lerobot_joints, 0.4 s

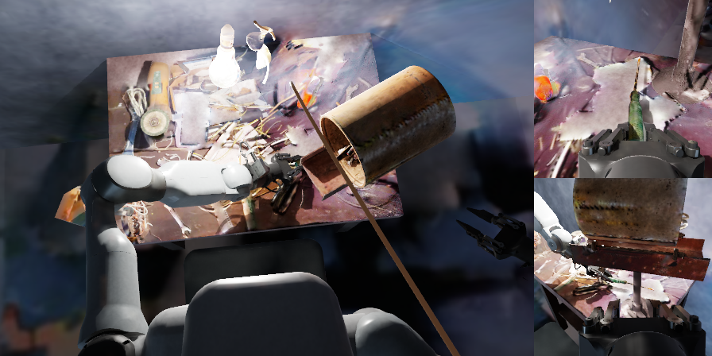R joints 34 -50 -70 98 53 0 -79, 217 -510 335, 64 56 -53, 66 -75 0, 39. L joints 167 83 -75 -73 -88 -13 -8, 469 -197 33, 32 -76 -56, -92 -40 1, 21. Camera 105 -43 1339, 24 -2 -97, -10 -100 0
{"right_j1.pos": 34.4, "right_j2.pos": -49.7, "right_j3.pos": -70.4, "right_j4.pos": 97.7, "right_j5.pos": 53.2, "right_j6.pos": 0.3, "right_j7.pos": -78.9, "right_grip.pos": 44, "left_j1.pos": 166.8, "left_j2.pos": 83.0, "left_j3.pos": -74.5, "left_j4.pos": -73.5, "left_j5.pos": -87.8, "left_j6.pos": -13.1, "left_j7.pos": -8.1, "left_grip.pos": 23}

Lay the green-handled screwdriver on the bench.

{"right_j1.pos": 34.4, "right_j2.pos": -49.7, "right_j3.pos": -70.4, "right_j4.pos": 97.7, "right_j5.pos": 53.2, "right_j6.pos": 0.3, "right_j7.pos": -78.9, "right_grip.pos": 45, "left_j1.pos": 169.5, "left_j2.pos": 84.9, "left_j3.pos": -73.2, "left_j4.pos": -68.5, "left_j5.pos": -88.2, "left_j6.pos": -14.9, "left_j7.pos": -6.8, "left_grip.pos": 0}
